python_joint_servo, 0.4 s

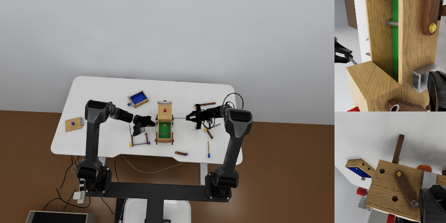R joints -3 125 -62 72 52 17, 370 -157 148, 16 71 -69, -96 -5 -27, 15. L joints -8 140 -65 -84 57 -111, 337 54 98, 3 -82 -57, 0 57 -82, 0. Camera -146 -27 1200, 47 0 -89, 5 -100 2
right.servo_j([-0.053, 2.174, -1.088, 1.255, 0.913, 0.301])
right.gripper.move(0.015)
left.servo_j([-0.133, 2.435, -1.135, -1.467, 0.989, -1.938])
left.gripper.move(0.000)

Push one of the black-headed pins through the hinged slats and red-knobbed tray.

right.servo_j([-0.008, 2.173, -1.082, 1.297, 0.894, 0.316])
right.gripper.move(0.000)
left.servo_j([-0.133, 2.435, -1.138, -1.470, 0.989, -1.938])
